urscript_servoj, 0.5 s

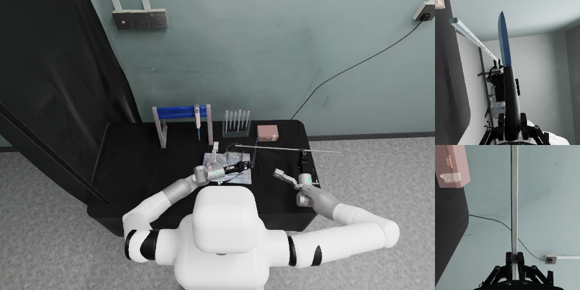R joints 59 77 -106 -103 8 28 -52, 510 -390 173, 100 -4 0, 0 -1 100, 8. L joints -33 26 58 -90 -118 25 -7, 412 -131 204, 27 -96 1, -11 -2 99, 23. Camera -136 5 1222, 54 2 -84, 3 -100 0
servoj([1.0321, 1.3452, -1.8460, -1.7921, 0.1466, 0.4938, -0.9053]) # right
rq_move(226) # right
servoj([-0.5808, 0.4516, 1.0080, -1.5759, -2.0672, 0.4323, -0.1203]) # left
rq_move(170) # left

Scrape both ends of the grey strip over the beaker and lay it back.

rq_move(255) # right
servoj([-0.5654, 0.4505, 1.0265, -1.5132, -2.0277, 0.4401, -0.1962]) # left
rq_move(209) # left
